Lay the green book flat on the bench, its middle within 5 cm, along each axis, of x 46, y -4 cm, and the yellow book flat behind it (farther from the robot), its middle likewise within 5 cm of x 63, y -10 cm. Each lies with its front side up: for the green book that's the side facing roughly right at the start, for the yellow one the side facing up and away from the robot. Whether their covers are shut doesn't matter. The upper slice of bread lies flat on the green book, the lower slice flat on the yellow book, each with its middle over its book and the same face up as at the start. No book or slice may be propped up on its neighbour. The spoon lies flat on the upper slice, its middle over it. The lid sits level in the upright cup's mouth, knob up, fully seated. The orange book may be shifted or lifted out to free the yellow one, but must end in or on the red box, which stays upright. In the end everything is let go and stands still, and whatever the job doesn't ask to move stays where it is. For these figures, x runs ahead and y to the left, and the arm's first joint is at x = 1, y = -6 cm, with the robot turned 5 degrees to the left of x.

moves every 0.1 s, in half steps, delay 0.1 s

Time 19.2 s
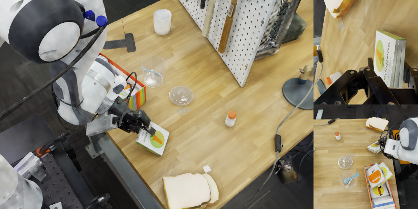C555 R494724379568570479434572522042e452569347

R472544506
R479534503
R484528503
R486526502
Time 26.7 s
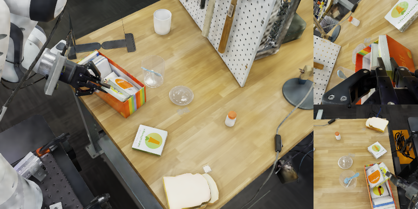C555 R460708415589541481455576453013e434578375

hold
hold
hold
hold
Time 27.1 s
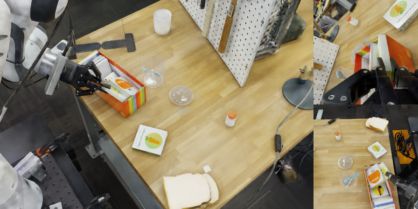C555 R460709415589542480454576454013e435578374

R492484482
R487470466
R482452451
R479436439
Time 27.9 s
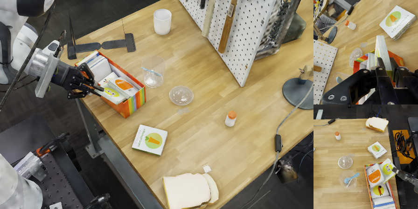C555 R455701405587545481452574453013e430568365

R488420435500502491490
R500438456499500492490
R506456475499500492490
R508468488
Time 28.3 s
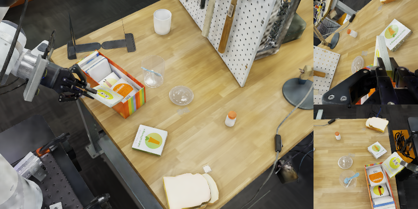C555 R453694398588544482453575454013e424561358

R505474491
R504476494
R503476497
R502480499
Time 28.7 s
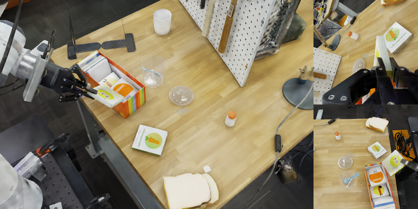C555 R453692397588543481453575454013e422559356

R502486499
R500494500
hold
hold
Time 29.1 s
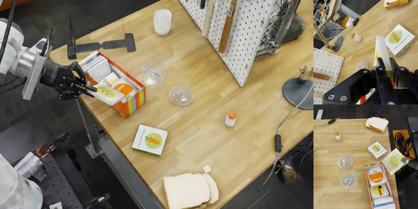C555 R454690397589542481454576453013e420558355

R498504501
R498504501
R498504501
R498504501
R498504501
R498504501
R498504501
R498504501
R500504500
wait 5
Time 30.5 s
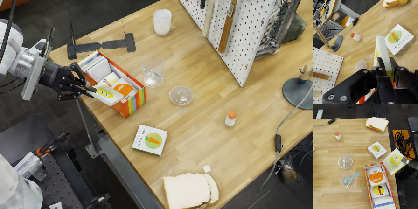C555 R453691397589542481454575453013e421558355

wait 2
R531500497509506500490
R559500491518512501490
R586500485524516500490
R574498489522514501490
R579496486523512503490
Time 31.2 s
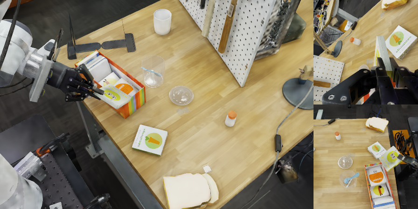C555 R462692395587543477451579463013e423558354

R579494486527512501490
R590490486530512499490
R570490486524510500490
R571494481524510500490
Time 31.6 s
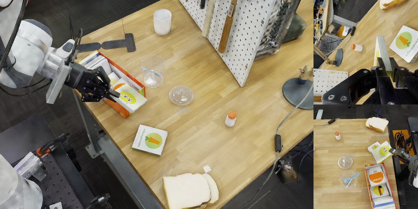C555 R474692393585546475448582476013e426557350

R573498482527510501490
R586502481529512500490
R569500482522510501490
R570506484522510501490
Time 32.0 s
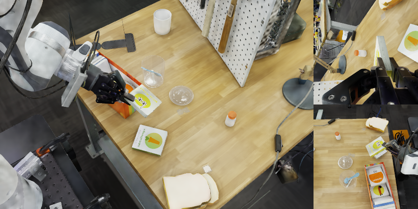C555 R486693390583549474447584489013e428557347

R572512489527510501490
R581518490529512502490
R564518491523510503490
R566528490524512505490
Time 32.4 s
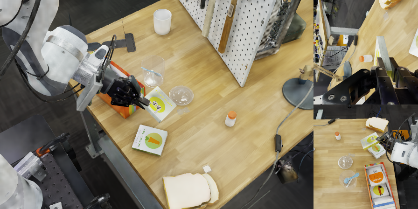C555 R497694387582551474448585502013e432557345

R567540494524512505490
R576548494527514506490
R560544497522510505490
R562550496522510505490
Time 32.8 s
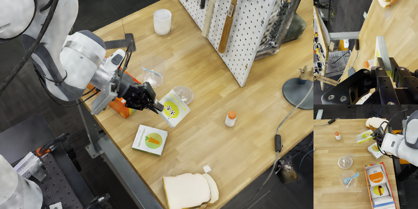C555 R507698384580553473449585515013e438559344

R565554497524510505490
R573558496527512506490
R558550498522510505490
R562554496522510505490
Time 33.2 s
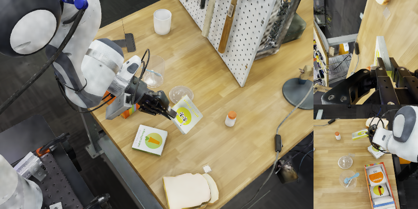C555 R517703382579556473450583527013e446564343

R565556499524512505490
R573562498527512506490
R557552500522510505490
R556560499520508506490
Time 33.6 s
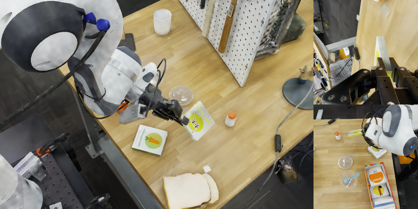C555 R527709380577558474453579538013e454569341

R554564502520508506490
R546558504520506504490
R531558506515504504490
R517558508511500504490
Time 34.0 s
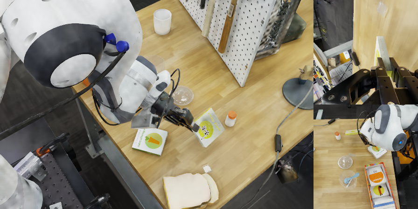C555 R534716378575560474455576546013e461574341

R505546511506498504514
R503534512506498504513
R502520510505498502528
R503512507504498500527
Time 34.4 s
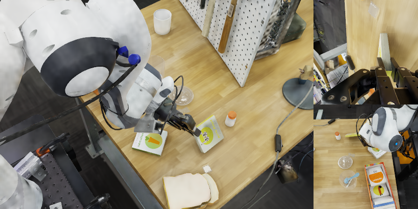C555 R535722379574562474454575547023e464578341

R496518511503496501520
R491524513503496501511
R488528517
R490524516
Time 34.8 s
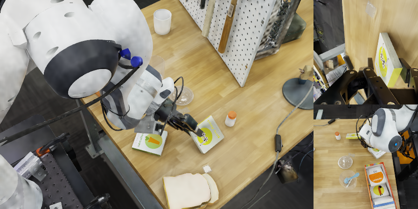C555 R534724379574562475453574548043e465580341

R491522515
R495520513
R495520513
R495520513
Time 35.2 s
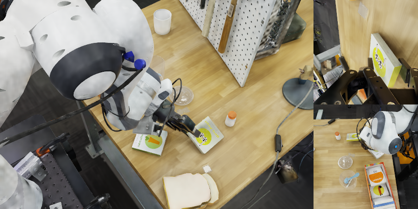C555 R533726380574563476453574548043e466581342

R495522513
R496516511
R498512510
R499506507
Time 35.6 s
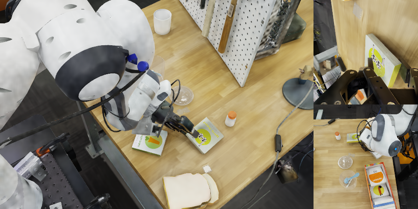C555 R532729381574563476453574548043e467583343

R501502506
R501502506
R501502506
R500502504
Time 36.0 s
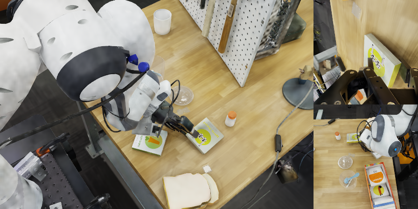C555 R532729382574563476453574548043e468584343

R499502503
hold
hold
hold
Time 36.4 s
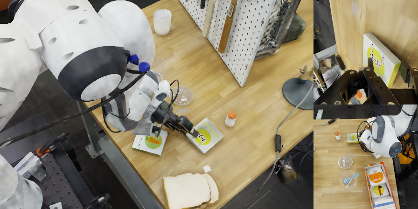C555 R532729382575562477453574548043e468584343

hold
R485494505
R467490510
R452460502
R439430490497500503500
R438426456494498505505
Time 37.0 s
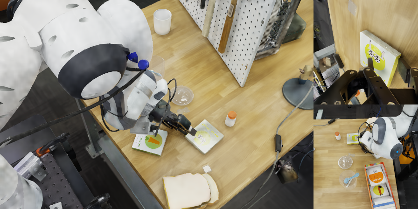C555 R529728384575563478452574548043e466582344

R443430423491494509505
R447446397489490509500
R454464409491492513500
R456472408491490513500
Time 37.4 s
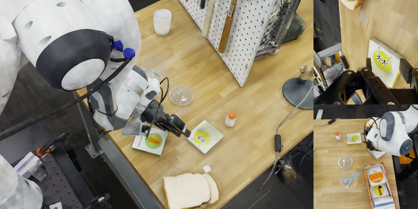C555 R523722375574562477451575544048e461575340

R456474408491488515500
R454476402491486515500
R458476418492488512500
R458474416491488513508
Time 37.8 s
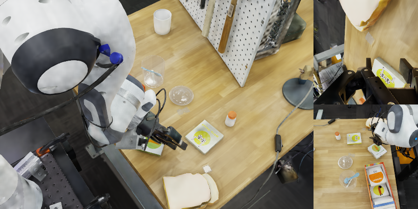C555 R520721363573565477446575539048e458570335

R455474415491486513508
R453474405489486514506
R459474420491488513500
R458474416491490513500
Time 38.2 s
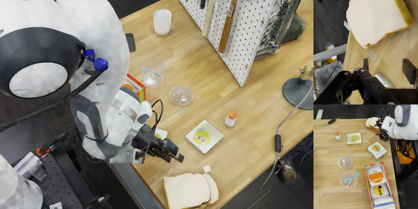C555 R516720351571567478441574533056e455566331

R458474416491488513500
R455474415491488513500
R457476419492490512500
R461486432492490510506
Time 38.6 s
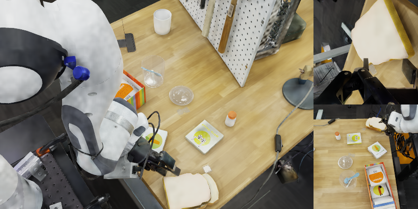C555 R512719340570568479437573528056e452563327

R465496448493492510506
R468502459495492509505
R474506466495494509500
R476506471497496508500
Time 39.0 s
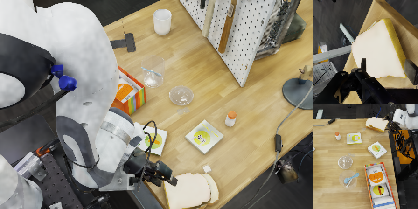C555 R510720334569569479435572524062e451562324

R478508475497498508500
R479510477497498508500
R479514477497498508500
R478516475497496508500
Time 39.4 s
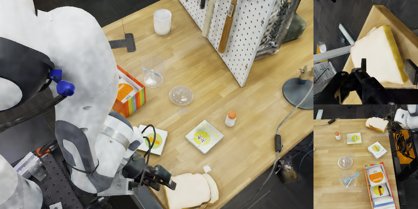C555 R509721332569569479434572523062e451562323

R479512479497498508500
R481508482498498505500
R483504486
R486502489
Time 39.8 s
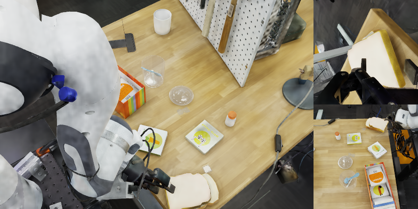C555 R508722331568570480433571522062e452563323

R486502489
R486502489
R487502491
R490500493
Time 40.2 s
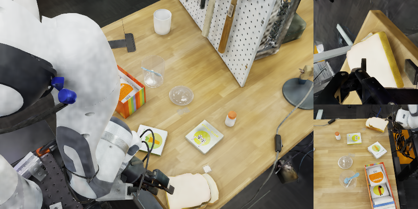C555 R507723329568571479433571522062e452563322

R495498498
R499496503
R501496506
R501496506
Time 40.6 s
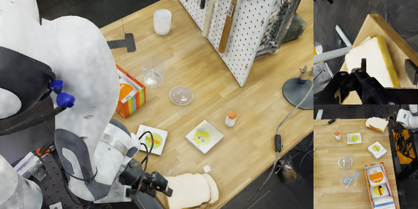C555 R507723329567571479432571521062e452563322

R500496504
R501496502
hold
hold
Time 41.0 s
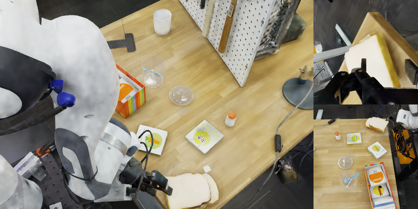C555 R507723329567571480432570521062e452563322

hold
hold
hold
hold
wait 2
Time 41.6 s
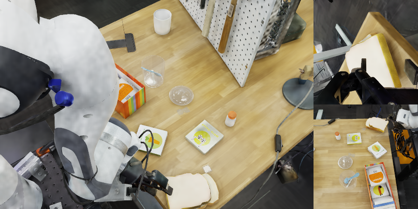C555 R507722329567571480432570521062e452563322

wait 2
R505512498
R512522497
R520532495
R527542497
R531554497
R533560496
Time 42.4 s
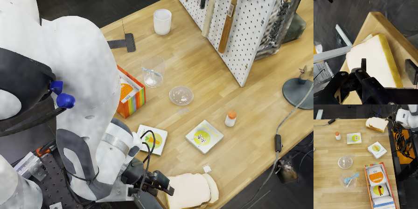C555 R508724329567571480432570521062e453564321

R530558493
R525552491
R520546491
R518540492
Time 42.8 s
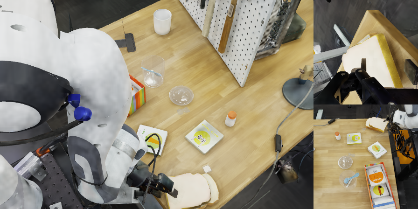C555 R511728329567572480432570522062e457567320

R523534492
R526528490
R530526489
R529524487
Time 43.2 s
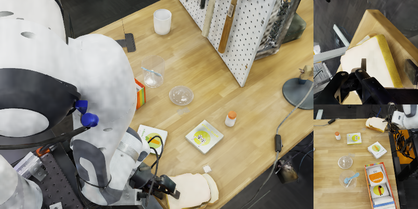C555 R513729329567572480432570522062e459569320

R529526487
R527526488
R522522490
R515518493
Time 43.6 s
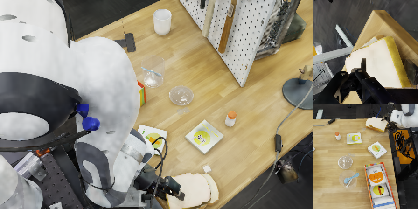C555 R516729327568571479433571521062e460569319

R509518496499498503460
R505520498500498504460
R505520498502498504460
R505520498501498502460
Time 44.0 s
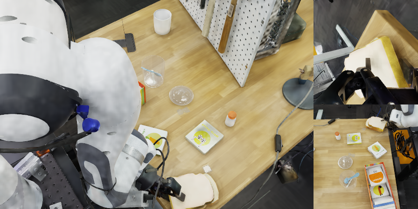C555 R517729327567571479432571521041e460569319

R505518496501498502460
R505518498501498502469
R505518498501500502475
R502518499501500502476
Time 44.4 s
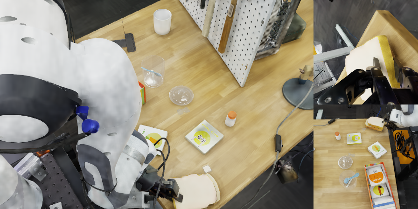C555 R517729327568571480432571520025e460570318

R501518502501500502476
R499516503
R497516503
R497516503
R497516503
R497492503
R497468503
R497444503
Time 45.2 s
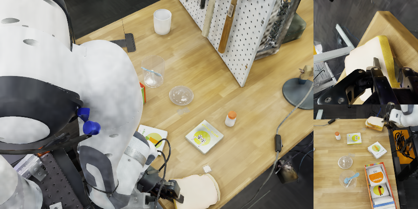C555 R518729326568571480432571520025e459569318

R497422503
R496406502
R491396500497502499479
R487390499497502497481
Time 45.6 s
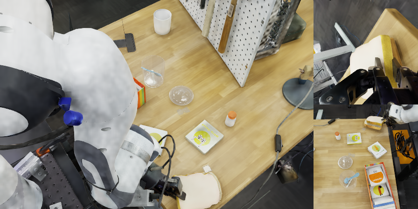C555 R520721327566573481431569521017e453564319

R483390497497502497484
R480414496497502497485
R480438494496502495487
R480460494496502495489
